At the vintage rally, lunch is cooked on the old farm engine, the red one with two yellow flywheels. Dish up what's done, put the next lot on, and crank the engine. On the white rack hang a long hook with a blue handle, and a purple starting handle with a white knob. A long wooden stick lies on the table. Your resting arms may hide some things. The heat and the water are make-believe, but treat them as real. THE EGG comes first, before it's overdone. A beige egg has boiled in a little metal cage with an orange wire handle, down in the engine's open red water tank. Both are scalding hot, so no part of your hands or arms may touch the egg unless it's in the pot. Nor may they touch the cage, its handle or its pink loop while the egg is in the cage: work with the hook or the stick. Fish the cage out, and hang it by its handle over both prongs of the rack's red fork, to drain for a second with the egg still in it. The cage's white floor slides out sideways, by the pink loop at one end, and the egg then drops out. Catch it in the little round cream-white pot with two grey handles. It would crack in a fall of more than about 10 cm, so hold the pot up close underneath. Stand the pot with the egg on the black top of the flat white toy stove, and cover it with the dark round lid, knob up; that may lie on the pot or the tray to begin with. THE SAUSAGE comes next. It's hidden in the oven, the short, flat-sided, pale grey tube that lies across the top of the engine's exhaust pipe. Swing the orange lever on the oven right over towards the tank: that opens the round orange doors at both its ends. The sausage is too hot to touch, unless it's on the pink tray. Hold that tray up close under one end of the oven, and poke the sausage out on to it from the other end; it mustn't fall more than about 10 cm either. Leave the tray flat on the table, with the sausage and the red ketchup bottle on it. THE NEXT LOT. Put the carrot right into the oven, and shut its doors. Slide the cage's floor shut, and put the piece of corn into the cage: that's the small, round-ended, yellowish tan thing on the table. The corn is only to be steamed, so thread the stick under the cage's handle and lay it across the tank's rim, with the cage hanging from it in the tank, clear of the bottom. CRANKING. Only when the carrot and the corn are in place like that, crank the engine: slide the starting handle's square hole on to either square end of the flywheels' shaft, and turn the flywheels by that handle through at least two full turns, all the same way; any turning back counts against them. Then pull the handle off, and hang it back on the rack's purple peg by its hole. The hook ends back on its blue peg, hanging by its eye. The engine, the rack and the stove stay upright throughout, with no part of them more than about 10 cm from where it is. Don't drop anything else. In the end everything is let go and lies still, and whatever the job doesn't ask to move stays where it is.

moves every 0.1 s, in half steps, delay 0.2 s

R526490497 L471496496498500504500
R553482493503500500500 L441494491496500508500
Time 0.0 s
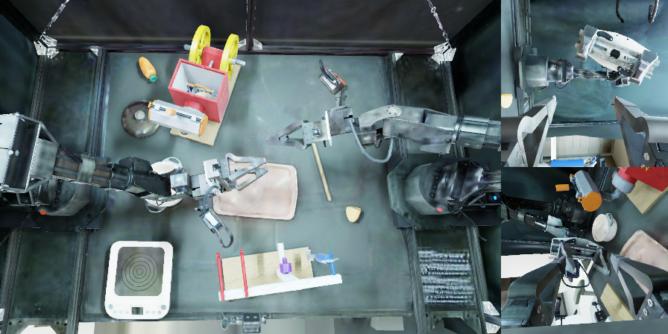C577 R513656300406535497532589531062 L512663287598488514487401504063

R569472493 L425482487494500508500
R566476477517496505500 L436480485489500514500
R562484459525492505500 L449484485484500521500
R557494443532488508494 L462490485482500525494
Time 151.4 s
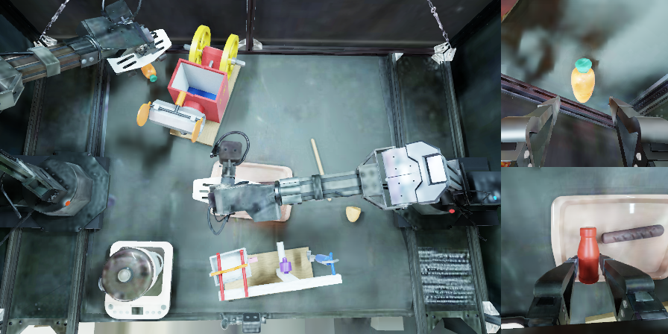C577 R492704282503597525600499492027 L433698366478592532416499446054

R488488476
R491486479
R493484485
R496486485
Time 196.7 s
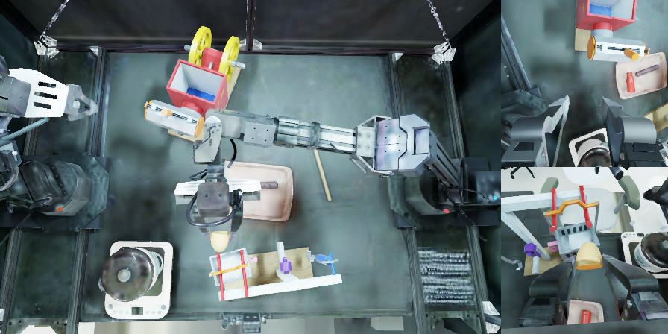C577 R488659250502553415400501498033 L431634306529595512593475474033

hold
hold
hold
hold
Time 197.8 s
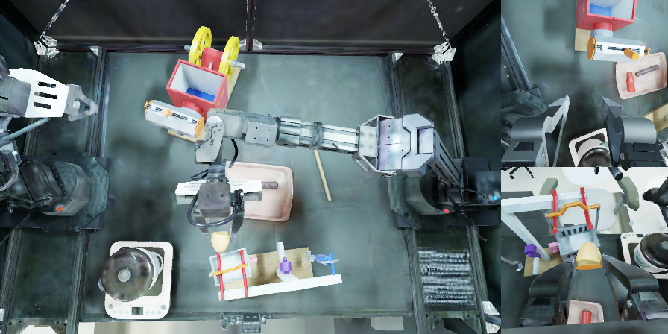C577 R488658249501553415400500499033 L431634306529595512593475474033

R510506471
R507506477
R505508481
R506508479
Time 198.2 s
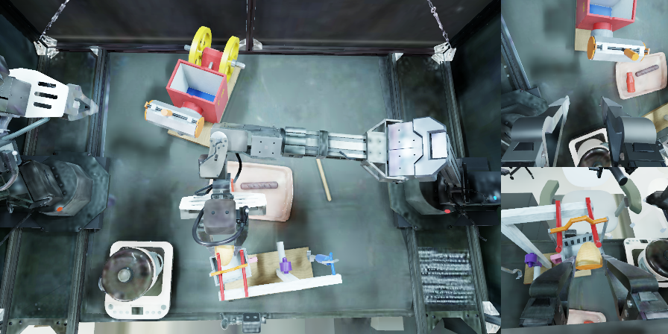C577 R490659243502553415400500498033 L431634306529595512593475474033

R506506479
R505510483
R504516486
R503518487
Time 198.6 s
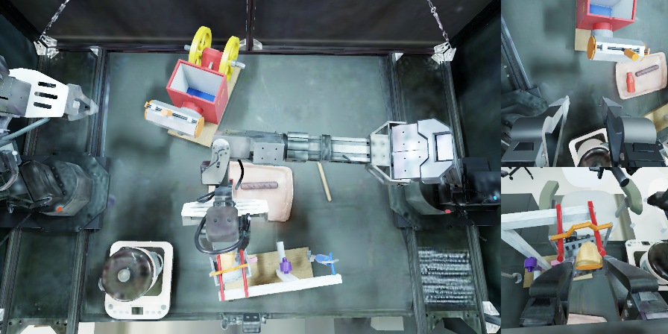C577 R491659240501553415400500498033 L431634306529595512593475474033

R502512490
R502508493
R502506496
R500504497
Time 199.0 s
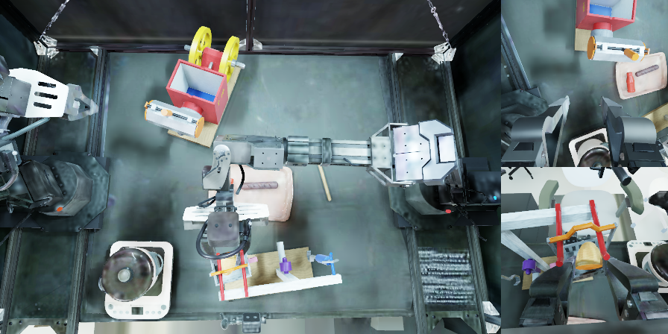C577 R491661238501553415400500499033 L431634306529595512593475474033

R500504500
R502504499
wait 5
R500502497
R502504496
R502502496
hold
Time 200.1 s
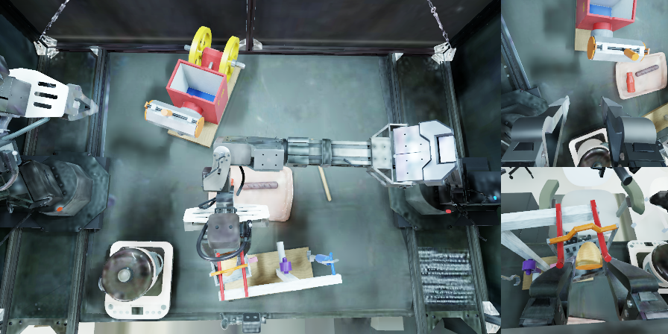C577 R492662238502553415400500498033 L431634306529595512593475474033

R500496497
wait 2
R500498500498500501514
R500496500498498501509
R498498501500500500507
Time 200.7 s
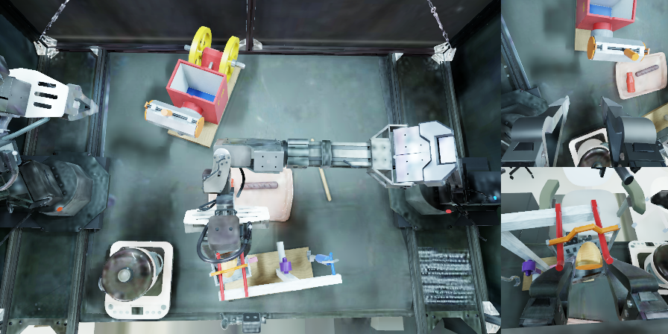C577 R492662237502553415400501498033 L431634306529595512593475474033

hold
hold
R498496501
hold
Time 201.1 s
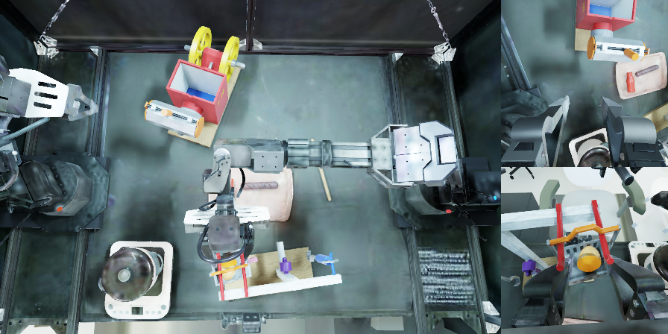C577 R492662237502553415400500498041 L431634306529595512593475474033

hold
hold
hold
hold
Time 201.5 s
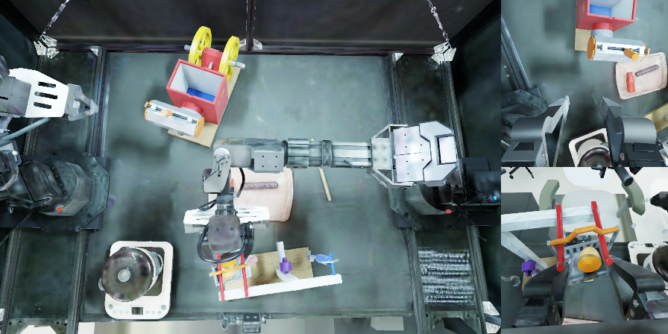C577 R492662237502553415400500498041 L431634306529595512593475474033

hold
R498496507
R497492515500504500500
R494490528
R489488540
R487488560
R487496573503502497500
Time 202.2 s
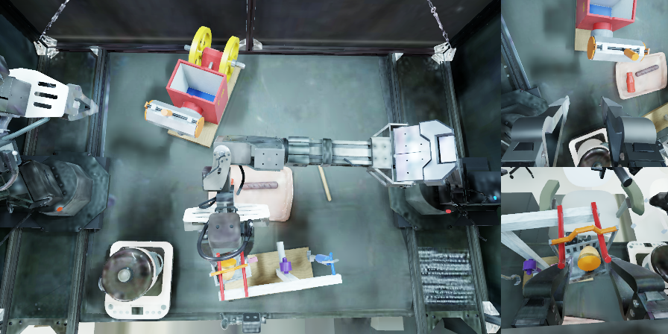C577 R491660239502553415400499498041 L431634306529595512593475474033

R503518577513500497500
R522534578523498499500
R539544564530496502500
R554538560534496503500
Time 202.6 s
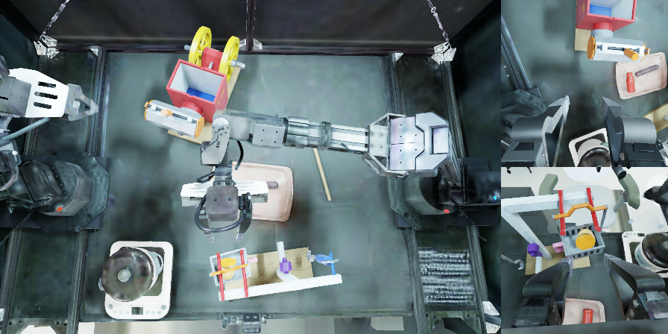C577 R491659251501557418400499498041 L431634306529595512593475474033

R548532549528498503500
R549536550528498500500
R554542554531498500500
R553540552528496500500
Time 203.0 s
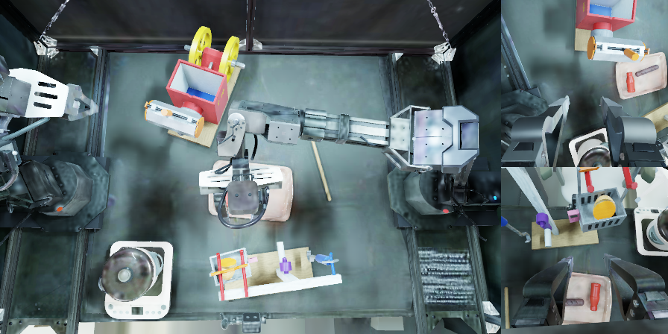C577 R499665259502571429400498495041 L431634306529595512593475474033

R551536554528498503495
R554544557530498502495
R550542552528498500500
R553546552530498502500
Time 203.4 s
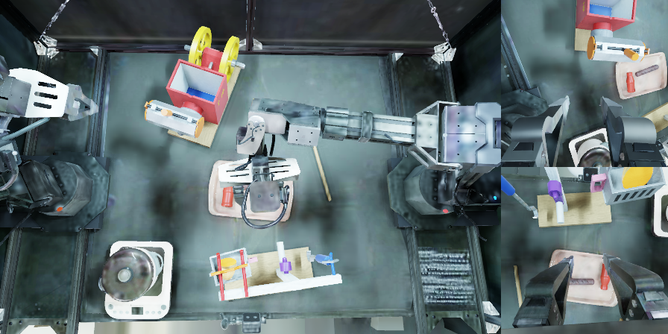C577 R507671267502582443400497492039 L431634306529595512593475474033

R557546554533496502500
R548542549528496503500
R550542549528496500500
R556548553531496500500
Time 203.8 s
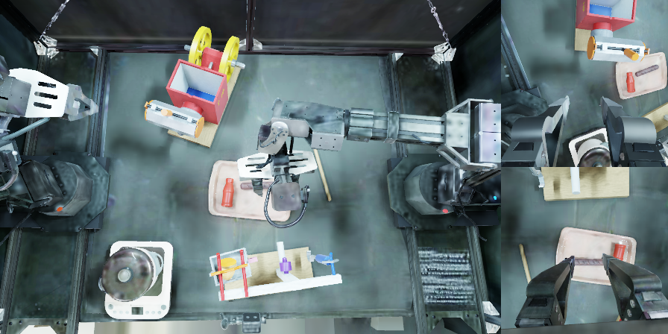C577 R515677276500591458401496490037 L431634306529595512593475474033

R552544545527496501500
R552544545528494500495
R556548550531494500495
R552546545528494500500
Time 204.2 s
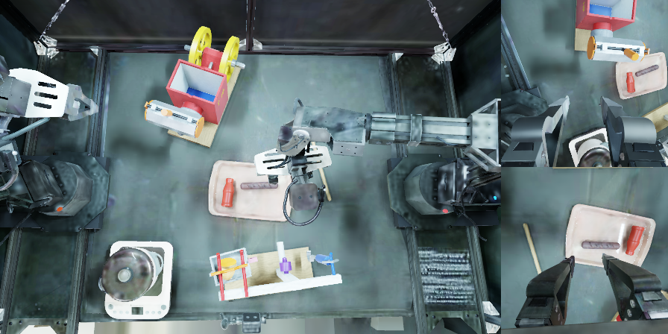C577 R523683284498597474401495488036 L431634306529595512593475474033

R555548545529494497500
R558550549532494498500
R555548543529496497500
R556548547529496497500
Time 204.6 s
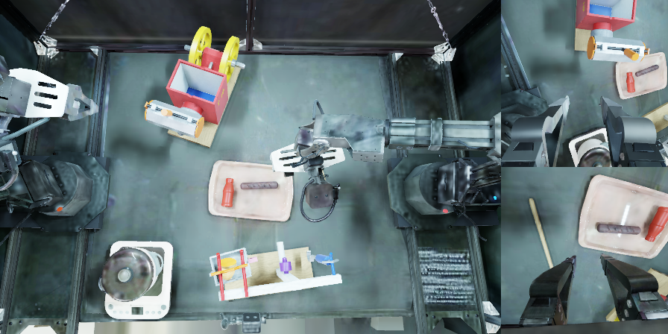C577 R532688292496600491401495484033 L431634306529595512593475474033

R558548549529494497500
R555546545527494496500
R539536532519496495500
R536534528516496495500
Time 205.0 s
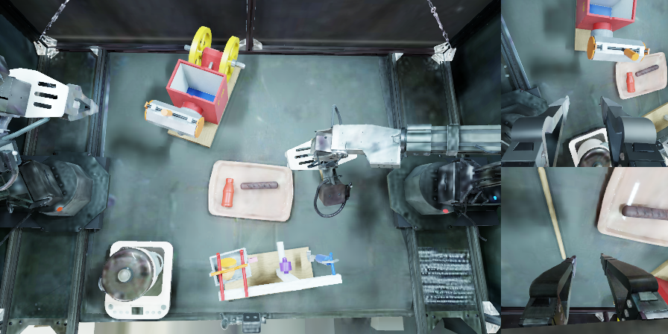C577 R540694300495599508402496482033 L431634306529595512593475474033

R534532526515496496500
R535532523515496496500
R533530522512496496500
R528528518511496494500
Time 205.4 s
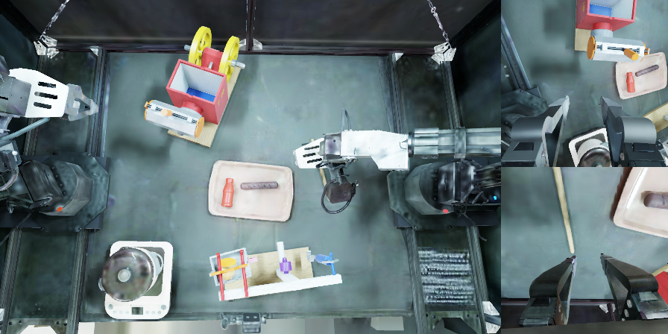C577 R545697304493598518402497481033 L431634306529595512593475474033

R525526515508496494500
R525526515508496494500
R525524515508498494500
R525524515508498494500
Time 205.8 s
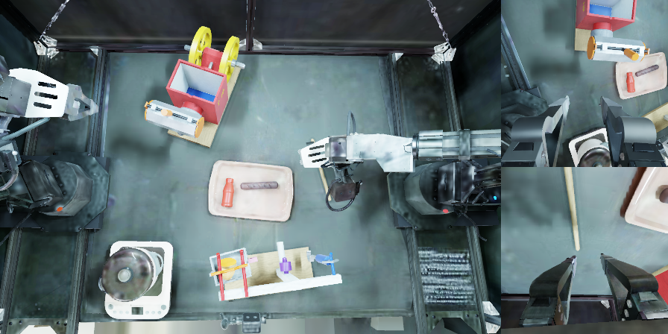C577 R547699307492597523402497479033 L431634306529595512593475474033

R524524514508498494500
R518522509505498493500
R517520505502498493500
R517518505501498492500
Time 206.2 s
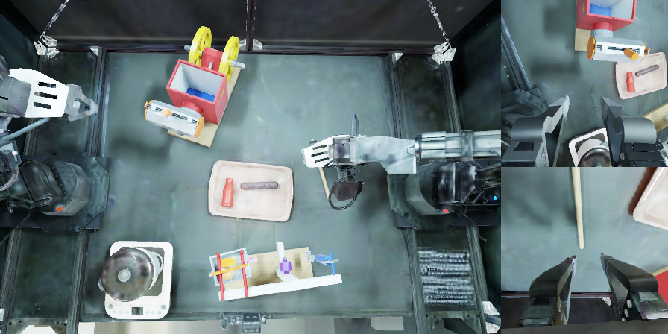C577 R549700308492596526402497479033 L431634306529595512593475474033

R515518503501498492500
R515518503502498493500
R513516503501498494500
R513516503501498494500
R507512502
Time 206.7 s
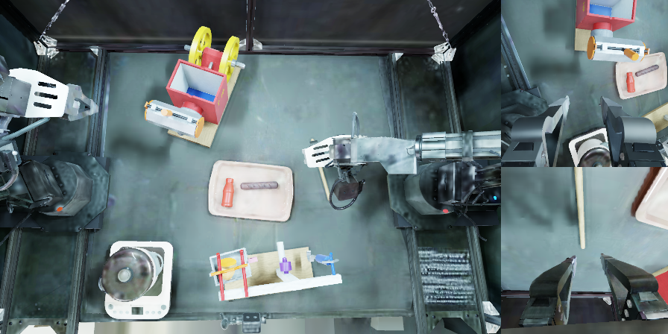C577 R550700309492596527402498478033 L431634306529595512593475474033

R505508503
R503504500
hold
hold
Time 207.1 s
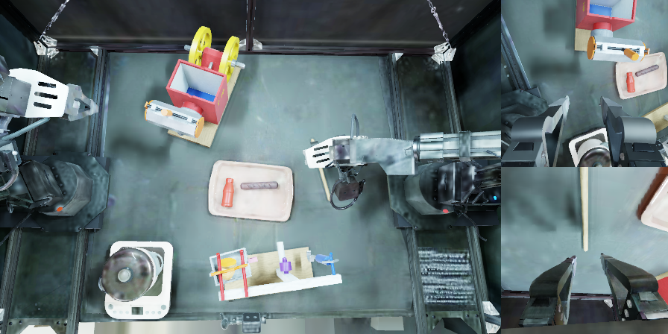C577 R551702309494596527402500478033 L431634306529595512593475474033

hold
R500520500500500500495
R502536499500498500495
R503542497
R502526499
R503522497
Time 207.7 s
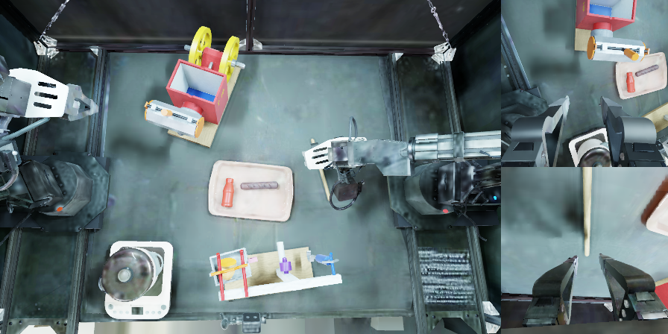C577 R551706309494596527403500477028 L431634306529595512593475474033

R503522497
R502522496
R500518497
R500516497
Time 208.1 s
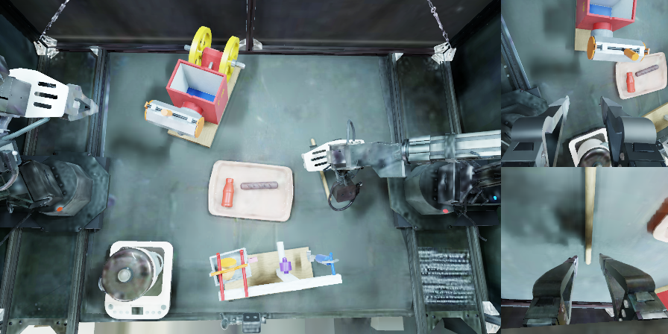C577 R552710309494596527403500477028 L431634306529595512593475474033

R500516497
R500516497
R500516497
R500510497
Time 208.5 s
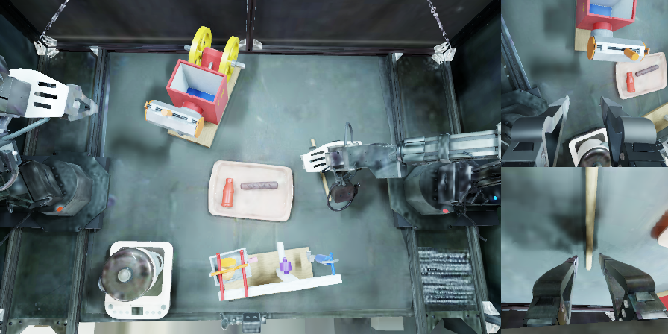C577 R552713309494596527403500477028 L431634306529595512593475474033

R500504497
hold
hold
R500504497
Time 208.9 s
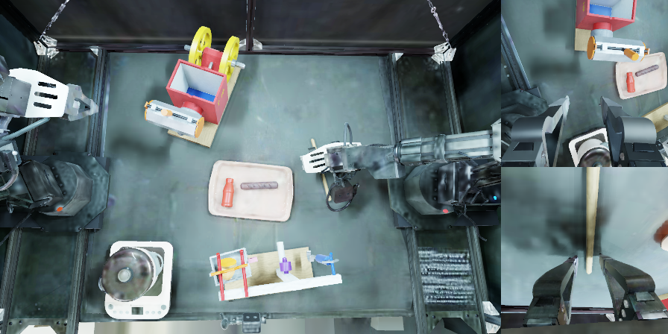C577 R552715309494596527403500477028 L431634306529595512593475474033

R500504497
R500504497500500500472
R500502497499500498473
R503502497499500498486
R502502496499500498494
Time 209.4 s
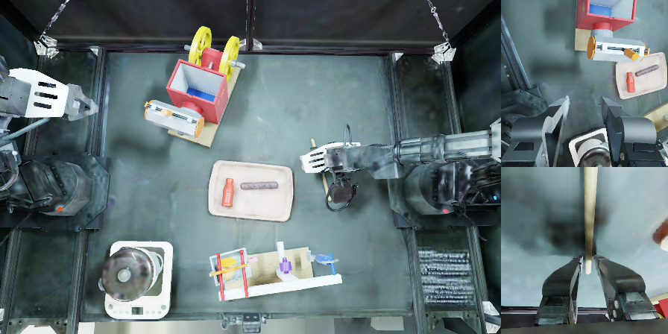C577 R551715309493596527403499477011 L431634306529595512593475474033

R503502497499500498494
R502502496499500498494
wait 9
R502474496
R500448497
R474428490497500505494
R449420482493502511494
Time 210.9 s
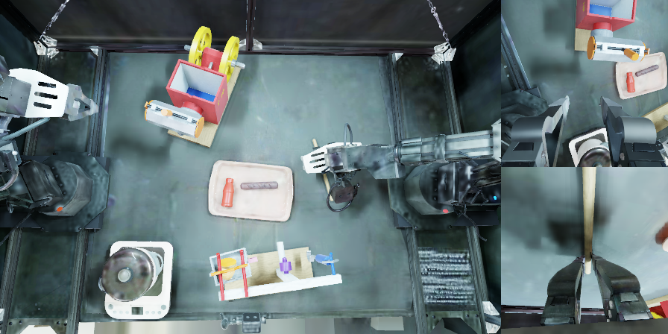C577 R553714309495596526403501477008 L431634306529595512593475474033

R434430473489502514494
R425438465487500516494
R421444464485500517494
R420446462485500517494
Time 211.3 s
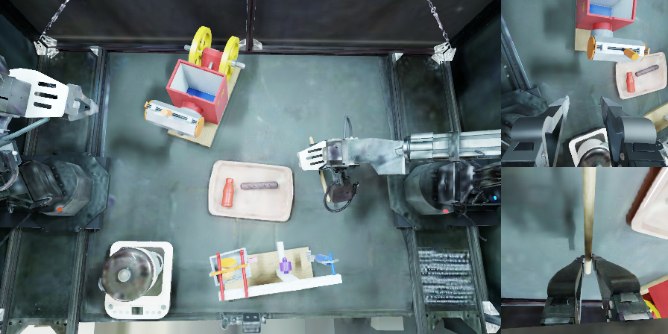C577 R546703306492597522402497479008 L431634306529595512593475474033

R421450464487502516494
R422452461487502516494
R422450461487500516494
R420448462485500517494
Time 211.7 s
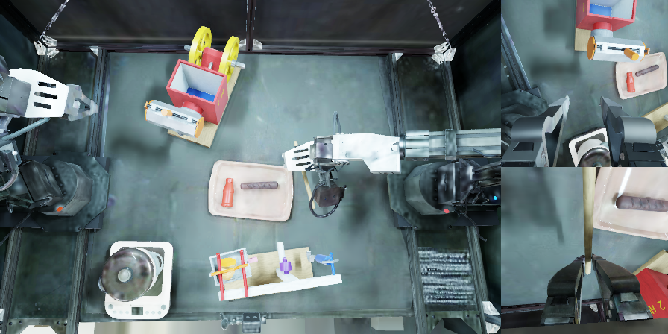C577 R534696300484598514403487482008 L431634306529595512593475474033

R423448462484502515494
R422446461484502515494
R420446462484500515494
R420444462485500517494
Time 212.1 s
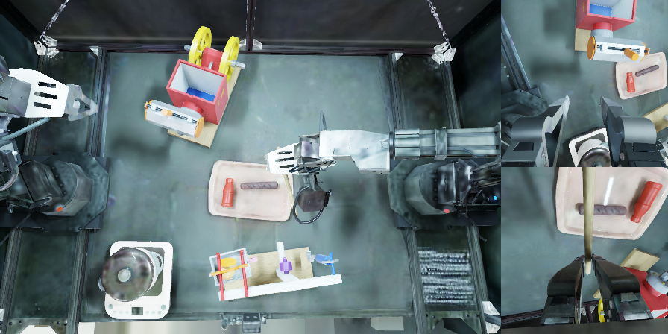C577 R522689295478597506403479485008 L431634306529595512593475474033

R420442462485502517494
R422440461485502517494
R422440461484502518494
R423442457484502518494
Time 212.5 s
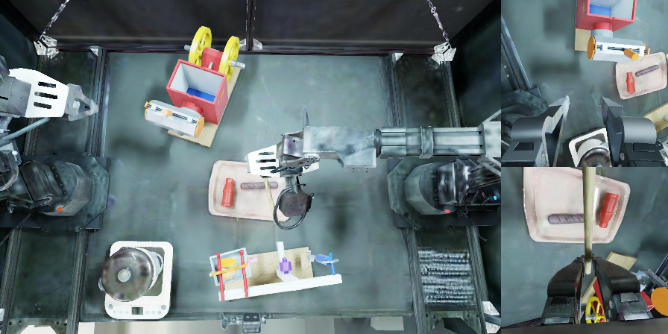C577 R509682290471596498405471488008 L431634306529595512593475474033

R424442454484502518494
R429444454485502517494
R448454465490502513494
R458460467492502512494
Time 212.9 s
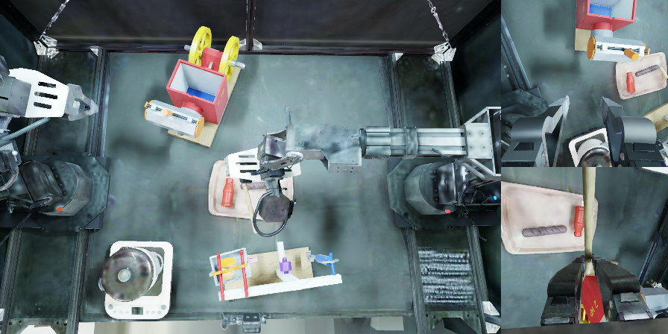C577 R497676284464593490407463493008 L431634306529595512593475474033

R461462468493502511494
R462460466494500512494
R465462469494500512494
R472464472493500511494
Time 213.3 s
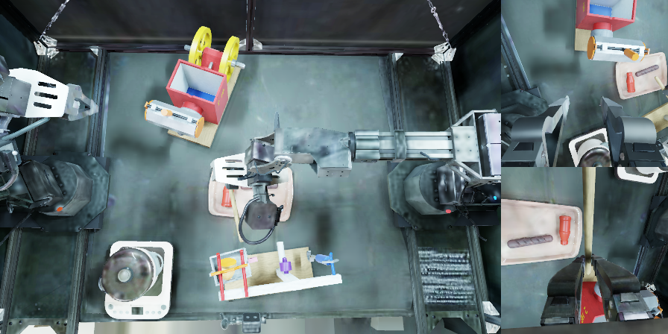C577 R491673280461591487409460495008 L431634306529595512593475474033

R475464479493502511494
R476466481495502509494
R478468479495502509494
R478468479495500509494
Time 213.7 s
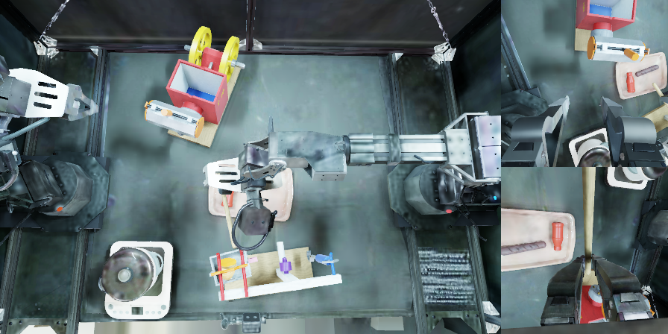C577 R487671277458590485410458496008 L431634306529595512593475474033

R480466478495500509494
R483468483496500508494
R489468486499500508494
R493472488498500507494
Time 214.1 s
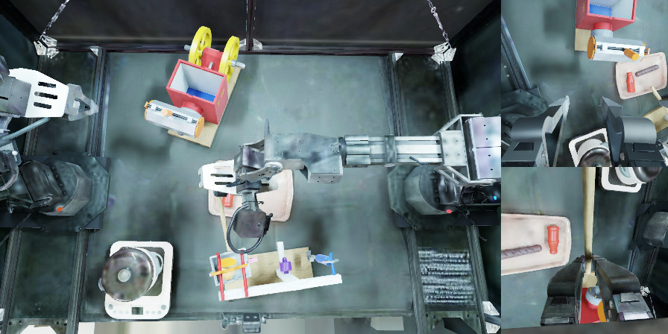C577 R485671275457589484410456497008 L431634306529595512593475474033

R491470489498500507494
R492472491498502507494
R492472491498500507494
R494476492498500507494
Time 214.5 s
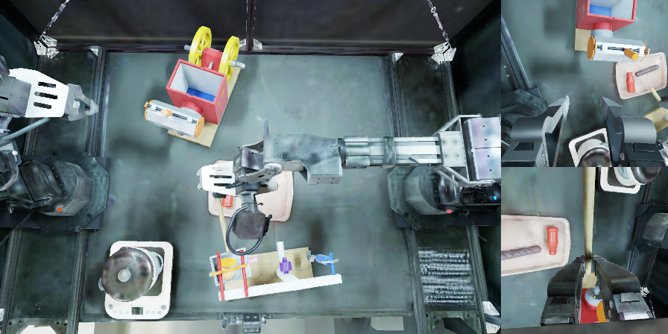C577 R484670275457589484410456497008 L431634306529595512593475474033

R496480495
R497482497
R500486497
R502488499
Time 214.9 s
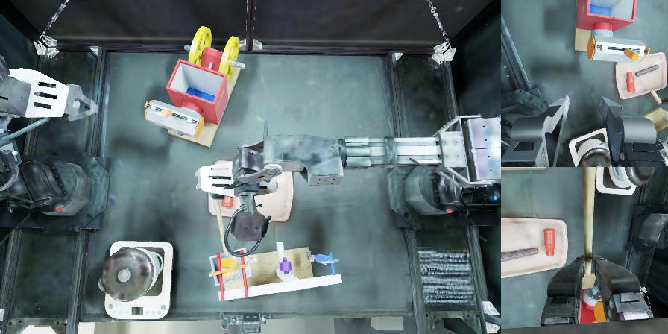C577 R484669274455588484411454498008 L431634306529595512593475474033

R500494500
hold
hold
hold
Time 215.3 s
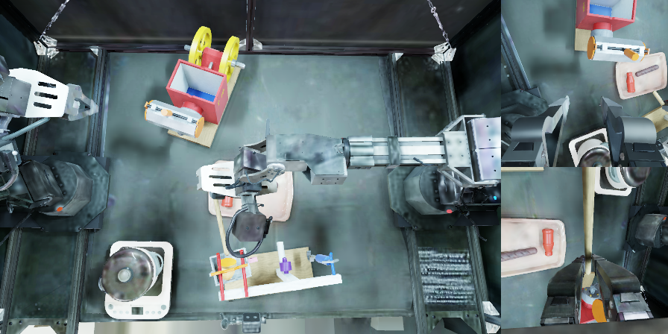C577 R484667274454587483412453498008 L431634306529595512593475474033

R504496489
R507492477
R509490467
R511486463
R512488461
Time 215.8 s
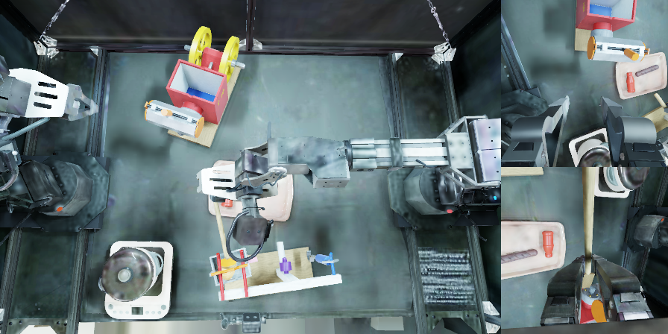C577 R484666271454587483412453498008 L431634306529595512593475474033

R512484464
R512486461
R511482463
R509484464
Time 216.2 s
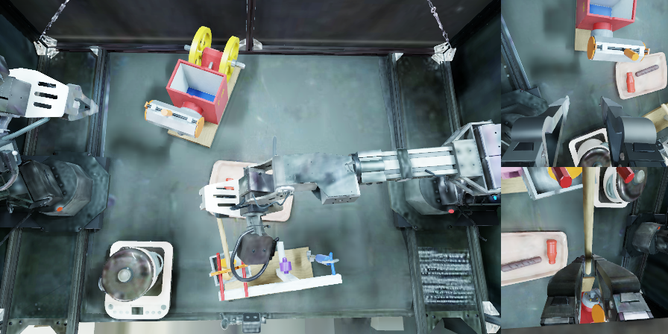C577 R486663264454587483412453498008 L431634306529595512593475474033

R507486471
R506488479
R504494489
R504496492
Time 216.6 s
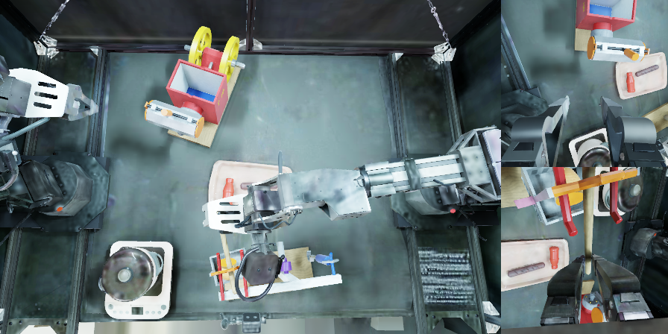C577 R488661257454587483412453498008 L431634306529595512593475474033

R502494493
R504494489
R503494487
R503494485
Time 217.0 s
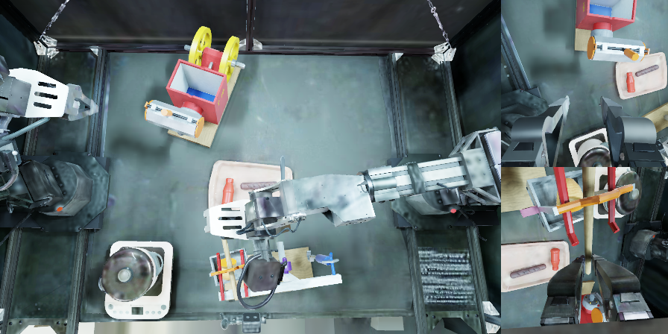C577 R488660255454587483412453498008 L431634306529595512593475474033

R502496490
R502498496
hold
hold
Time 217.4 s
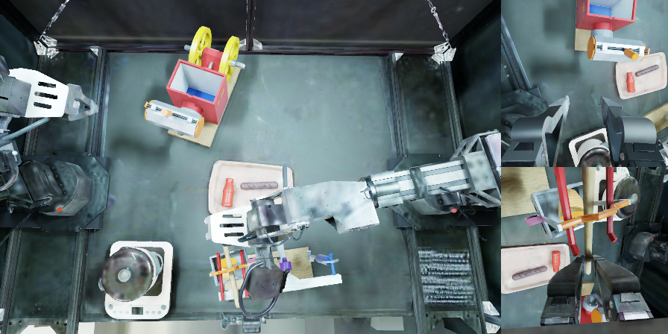C577 R489659253454587483412453497008 L431634306529595512593475474033

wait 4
R498494501506500501494
R498486504513502503494
R500484500515500503494
R500482497517498505494
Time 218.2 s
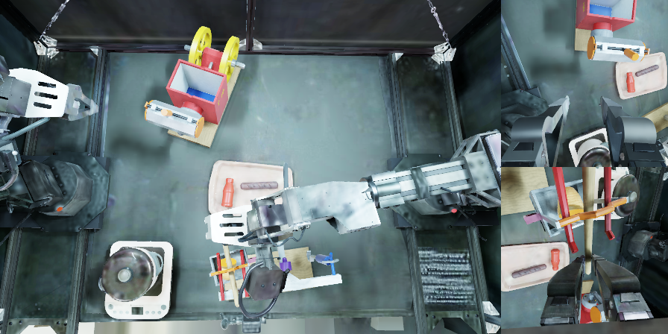C577 R489657254454587486412453497008 L431634306529595512593475474033

R499482498517498505494
R500480500517500505494
R500480500518500503494
R500480500518500503494
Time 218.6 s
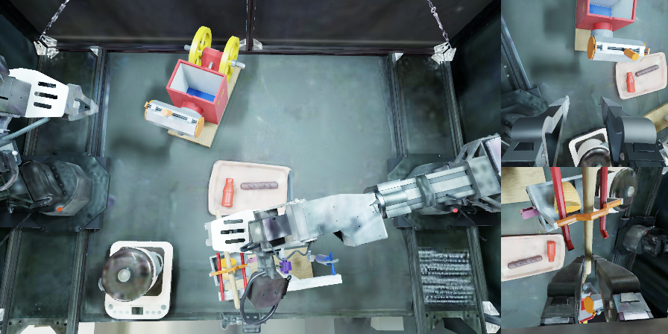C577 R489654254451587494413451492008 L431634306529595512593475474033

R500482500515498503494
R499486498513500503494
R497488500508500501494
R497488500507500499494
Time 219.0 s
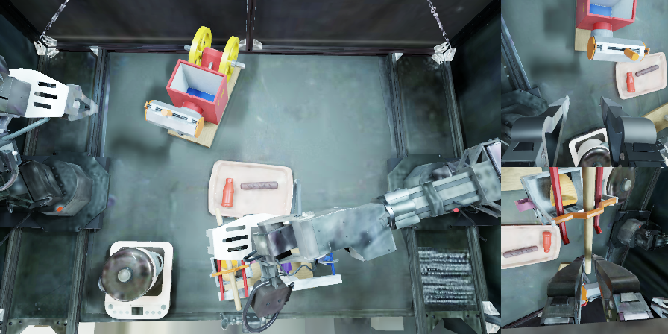C577 R489650254449586502414450488008 L431634306529595512593475474033

R499486496506498501494
R497492497507498499494
R497498497
R496506495
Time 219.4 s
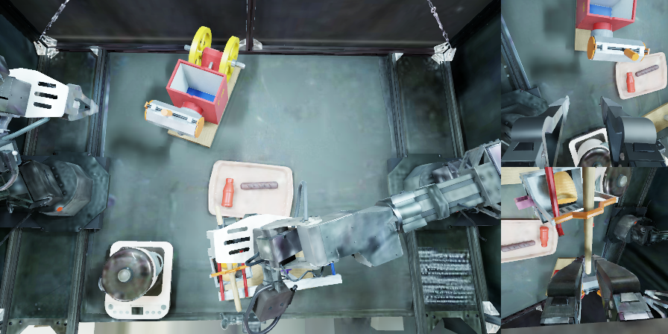C577 R489646254448585505415449486008 L431634306529595512593475474033

R495514497
R495514497
R496514495
R495516497
